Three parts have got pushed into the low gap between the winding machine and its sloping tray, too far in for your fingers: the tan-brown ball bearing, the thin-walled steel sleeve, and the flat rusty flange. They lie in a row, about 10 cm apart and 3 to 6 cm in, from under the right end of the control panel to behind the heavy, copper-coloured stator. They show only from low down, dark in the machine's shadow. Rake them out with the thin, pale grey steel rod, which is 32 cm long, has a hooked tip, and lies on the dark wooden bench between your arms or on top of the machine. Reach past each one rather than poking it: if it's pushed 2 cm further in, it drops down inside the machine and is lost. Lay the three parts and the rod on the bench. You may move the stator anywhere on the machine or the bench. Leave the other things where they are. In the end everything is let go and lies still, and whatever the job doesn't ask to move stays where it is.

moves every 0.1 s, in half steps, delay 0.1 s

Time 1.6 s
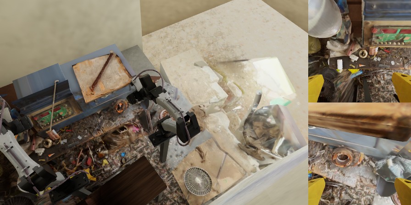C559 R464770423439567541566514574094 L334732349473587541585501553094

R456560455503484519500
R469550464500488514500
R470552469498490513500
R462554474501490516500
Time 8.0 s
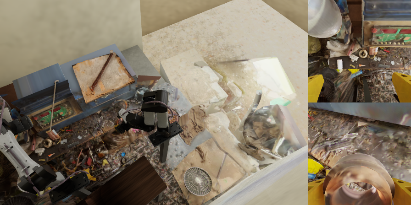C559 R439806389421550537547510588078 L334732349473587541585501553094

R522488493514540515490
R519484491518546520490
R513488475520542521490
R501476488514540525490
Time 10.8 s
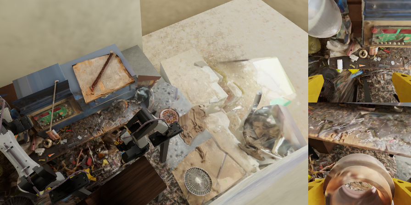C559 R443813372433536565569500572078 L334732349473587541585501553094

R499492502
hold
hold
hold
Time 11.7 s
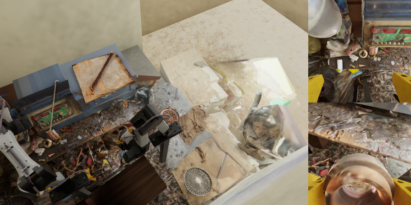C559 R448810371436544563565487575078 L334732349473587541585501553094

R518500415459484469490
R527506416459484464490
R534512416460484460490
R537514411459484457490
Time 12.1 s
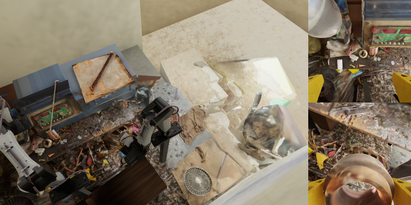C559 R453807361441563551556486582078 L334732349473587541585501553094

R542516405460482455490
R548520399460482453490
R555524397461482451490
R559526398463484452490
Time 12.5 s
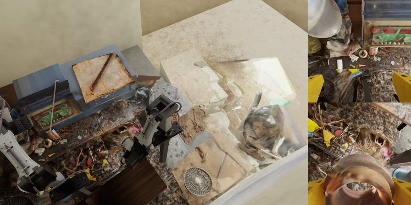C559 R459808349452580536545487588078 L334732349473587541585501553094

R551524413469488461490
R554530416470490459490
R560536415472490456490
R562540419475490456490
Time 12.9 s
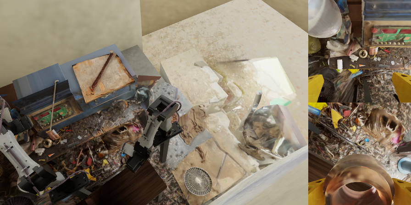C559 R464810339461589523537492593078 L334732349473587541585501553094

R558554428480492459490
R550562442484496467490
R543564452486498471490
R540556460488500475490
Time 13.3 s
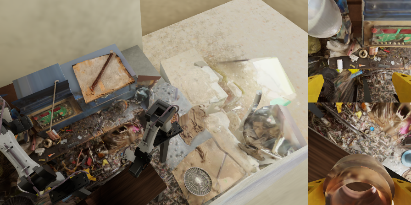C559 R468817332468593517532493594078 L334732349473587541585501553094

R540550467491500474490
R539546471491500474490
R538540473490500476490
R534538475490500479490
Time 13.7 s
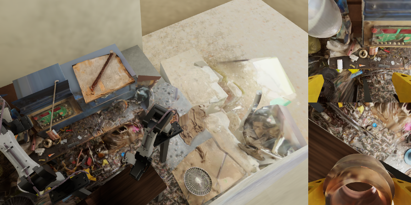C559 R469821330470594516532494595078 L334732349473587541585501553094

R535538481493500478490
R536542486494500477490
R537542489494500477490
R536538486493500478490
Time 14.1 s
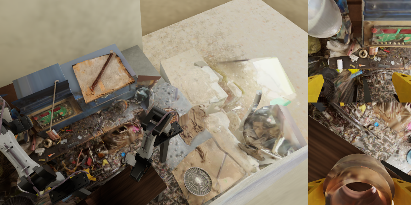C559 R469823328470594515531495595078 L334732349473587541585501553094

R537534492494500477490
R541532494497500476490
R541530494497500476490
R539528493496500478490
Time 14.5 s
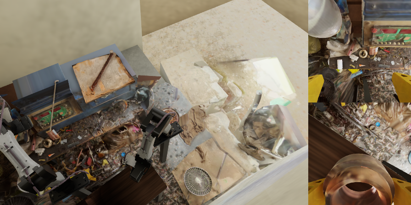C559 R469824328470594515531495595078 L334732349473587541585501553094

R539526493494500477490
R539526493494500477490
R535524492495500479490
R529518493495500482490
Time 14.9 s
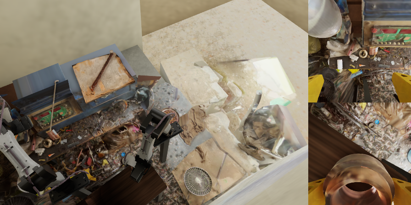C559 R470825328472595515531494595078 L334732349473587541585501553094

R527516492494500484490
R527516492494500484490
R526516494494500484490
R526516494496500485490
R526516494496500485490
R526516494496500485490
R526514494496500485490
R526514494496500485490
R526516494496500485490
R526516494496500485490
R526514494496500485490
R526514494496500485490
R514508498499500492517 L520502524506508502460
R501500498500500500517 L541504546512516504460
R500500500500500500515 L540506540510514502460
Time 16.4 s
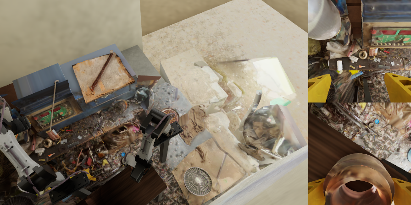C559 R471826328473595515531494595093 L335732353474586544587501549055

R496498502 L547502538513514502473
R496498502 L551500545518514503485
L554502548518516503500
R497468505 L556504546516516501500
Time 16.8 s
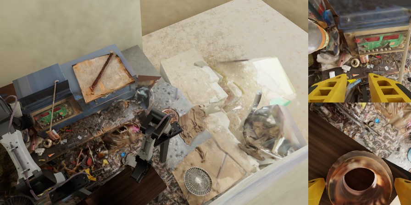C559 R471826328473595515531494595094 L343733362477581553592500539029

R494438508 L556506549516516501500
R489420502 L553506547516516501500
R473420511490494508500 L546506542513512502500
R465432536491492509500 L540506540513512502500
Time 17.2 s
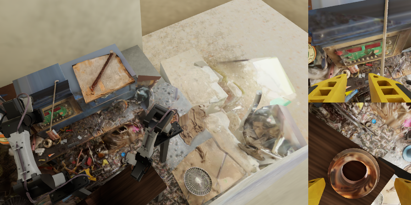C559 R471816329473595515531494595094 L352734371482576563596499528029

R462440561497488508500 L539504539513512502500
R480464560503486502500 L527504524509508501500
R485476567507484500500 L523504523509508501500
R483478576506482499500 L519506528510508502500
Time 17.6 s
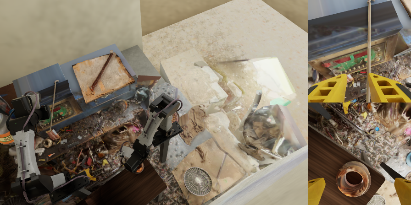C559 R464807336467594510530500596094 L356735378486571569598499521029

R478472587504482501500 L520510534510510502500
R487478567503482500500 L517510524506508502500
R499482565502482497500 L513512519503506500500
R506484572502484497500 L511512520503506500500
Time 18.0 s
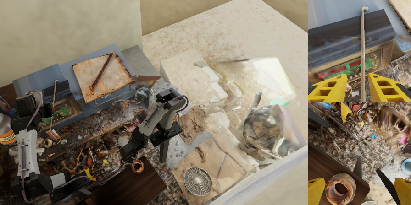C559 R459802347463592510527500596094 L358735383487567573598500517029

R504480581498486499500 L511516522
R506486561498484499500 L510516517
R518490559498488496500 L509514511
R526490564498492496500 L507510505
